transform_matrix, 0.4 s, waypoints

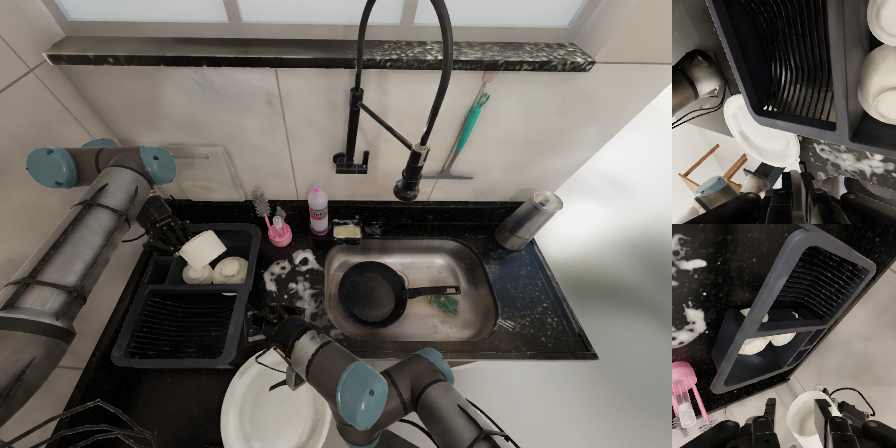R 355 129 293, 54 72 -44, -48 69 54, 35. L 490 338 275, -54 -52 -66, 83 -21 -52, 11. Camera 190 -42 866, 57 -1 -82, 0 -100 1
right matrix: -0.693 -0.477 0.541 0.355 0.083 0.692 0.717 0.129 -0.716 0.542 -0.439 0.293; gripper: 0.035
left matrix: -0.128 0.830 -0.543 0.490 0.825 -0.215 -0.523 0.338 -0.551 -0.515 -0.657 0.275; gripper: 0.011

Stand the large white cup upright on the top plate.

right matrix: -0.520 -0.534 0.666 0.393 0.434 0.506 0.745 0.151 -0.735 0.677 -0.031 0.349
left matrix: -0.313 0.641 -0.701 0.426 0.631 -0.411 -0.658 0.279 -0.709 -0.648 -0.276 0.337; gripper: 0.000
